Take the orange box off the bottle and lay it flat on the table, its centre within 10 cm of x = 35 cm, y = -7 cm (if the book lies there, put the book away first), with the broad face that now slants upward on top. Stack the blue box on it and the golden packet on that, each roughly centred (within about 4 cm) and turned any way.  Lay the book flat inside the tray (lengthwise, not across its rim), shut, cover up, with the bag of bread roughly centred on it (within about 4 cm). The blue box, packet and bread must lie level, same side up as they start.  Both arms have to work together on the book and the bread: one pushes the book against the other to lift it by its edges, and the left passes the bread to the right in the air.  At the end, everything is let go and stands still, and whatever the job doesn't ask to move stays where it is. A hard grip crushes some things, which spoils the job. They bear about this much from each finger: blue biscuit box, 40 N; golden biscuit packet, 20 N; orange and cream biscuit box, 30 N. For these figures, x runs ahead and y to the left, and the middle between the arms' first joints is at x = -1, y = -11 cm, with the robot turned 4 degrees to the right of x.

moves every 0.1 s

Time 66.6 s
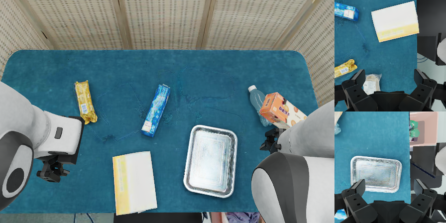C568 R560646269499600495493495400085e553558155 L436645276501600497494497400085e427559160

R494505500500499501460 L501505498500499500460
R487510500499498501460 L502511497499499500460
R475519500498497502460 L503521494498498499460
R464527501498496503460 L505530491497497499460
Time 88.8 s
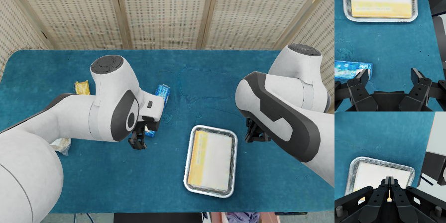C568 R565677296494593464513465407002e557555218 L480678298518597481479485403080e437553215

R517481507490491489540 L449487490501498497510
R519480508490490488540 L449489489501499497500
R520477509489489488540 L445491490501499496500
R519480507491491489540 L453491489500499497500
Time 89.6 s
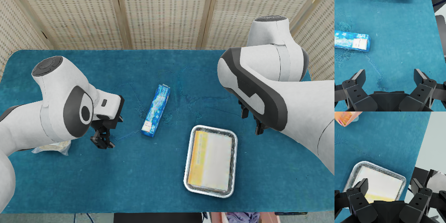C568 R566671306513587452527450418077e555561230 L455680300525595484482488402085e432552212

R521477510491491489500 L455495489501498496500
R523478511491489488500 L455495489501499495500
R525477513490488487500 L451496489501499495500
R523478509492491488500 L459495488500499495500
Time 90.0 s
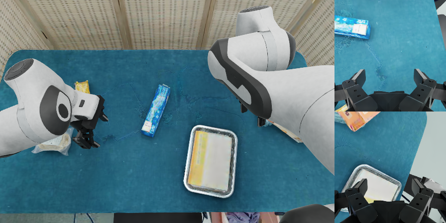C568 R566669311523582448534443425078e553565237 L442681300529595486483491402085e429552213

R522482511492491487500 L458497489500499495500
R524485513491490487500 L457498490500499495500
R525486516490488486500 L453500491500499495500
R523486513492491488500 L460500491500499495500
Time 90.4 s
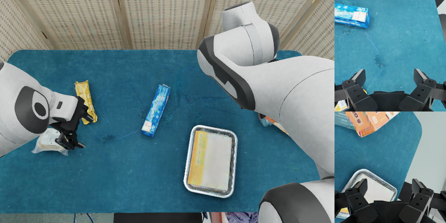C568 R567670316533577446539436433078e551570243 L430681300532594488485493401085e427552213

R523488514492491487500 L459502493499499495500
R524488516492490487500 L458502495499499494500
R525488518491488486500 L453502498499499494500
R523486515493491487500 L461501498499499495500
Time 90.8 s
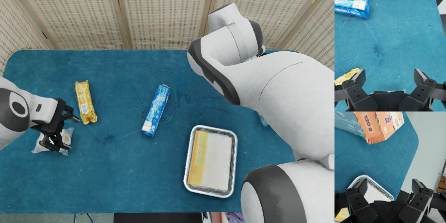C568 R569673322544571445543430443078e548577250 L419683300536593490487494401085e424553215

R523486516493491487500 L459502499499499495500
R524485518493490486500 L458502499499499494500
R525484520492489486500 L453502499499499494500
R523483516494492487500 L460501498499499494500
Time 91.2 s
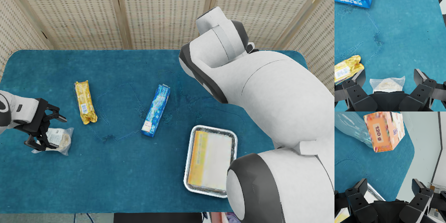C568 R570676327554565446545424453078e545584255 L407684301540591491489495401085e422555220

R522483518494492487500 L458501498500499494500
R523483520494490486500 L457501498500499494500
R524482523493489485500 L453501498500499494500
R522480518494491486500 L461500498499500495500
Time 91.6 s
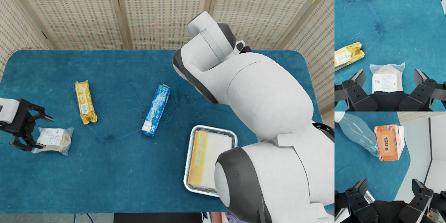C568 R571680333563558449545419464078e543591260 L395686301544590493491497400085e418557226

R522481519494492486500 L459500498499499494500
R523480521494491486500 L457501499500499494500
R525480524494489485500 L452501499500499493500
R523478520496492486500 L460500497500499494500
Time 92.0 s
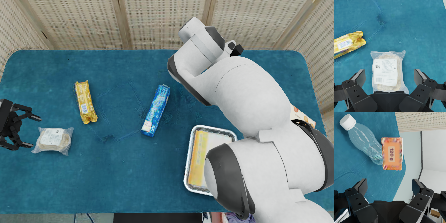C568 R572683338572551453545414475078e540598263 L384688302547588495493498400085e414560232

R524481517496492486500 L462508497500499493500
R526483515496493487500 L467515497500499493500
R527481513497494487500 L473514497500499493500
R528482508499496489500 L482517496500499494500
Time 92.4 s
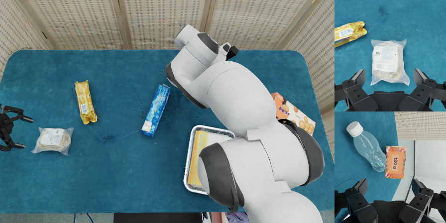C568 R574687341577545456542411483078e539604265 L376694303552585496495499400085e409565238

R529482505501498490500 L490516496500499494500
R528482503502499491500 L496514495500499495500
R528480502502499491500 L499510495500500495500
R527479502502499491500 L498505495501500496500
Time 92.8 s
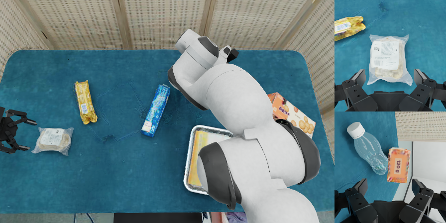C568 R576690341579543456541410485078e539606266 L376701303555583497496498400085e406569243

R526479501503499492500 L496500496
R526479501503499492500 L495497496
R527479500503499492500 L494495496
R527479498503500492500 L495495496
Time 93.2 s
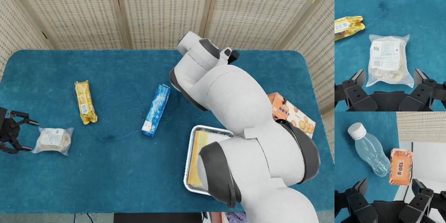C568 R578692341579543456541410485078e539607266 L376703303556583497496499400085e406571244

R527479498503500492500 L495496495
R525478499503500492500 L494496495
R524477499503500492500 L493495495
R522475500504499492500 L493494495
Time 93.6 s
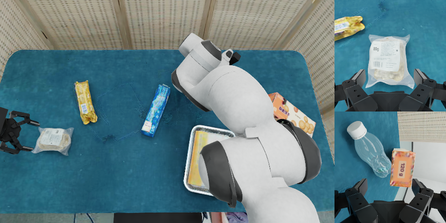C568 R579694340579543456541410486078e540607267 L377703303557582497496499400085e406571244

R521474500504499492500 L493494496
R521473501504499491500 L493493496
R521472500504500491500 L493493496
R521471500504500491500 L493493496
R521471500504500491500 L493493496
R521471500504500491500 L492493496
